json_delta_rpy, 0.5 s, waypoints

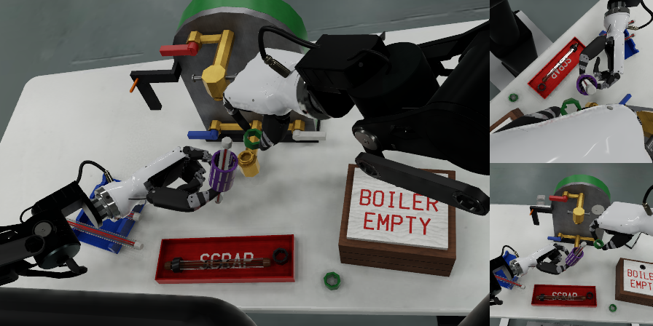R 352 -71 244, -18 43 -88, 69 70 20, 24, tips -42 126 188, -45 171 205, -49 122 152, -69 128 142, -89 134 133. L 355 6 126, -2 -99 -12, 100 -2 1, 13, tips 37 103 197, 40 153 209, 44 111 154, 66 116 149, 87 119 142. Camera 6 -209 714, 53 25 -81, 13 -97 -22

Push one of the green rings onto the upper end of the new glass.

{"right": {"position": {"x": 1.9, "y": 11.9, "z": 7.4}, "rotation": {"roll": 0.8, "pitch": -0.5, "yaw": 0.7}, "grip": 0.08, "middle": {"middle_x": 0.0, "middle_y": 0.0, "middle_z": -0.1}}, "left": {"position": {"x": -0.3, "y": -0.3, "z": 0.3}, "grip": 0.00, "thumb": {"thumb_x": 0.0, "thumb_y": -0.3, "thumb_z": 0.1}}}
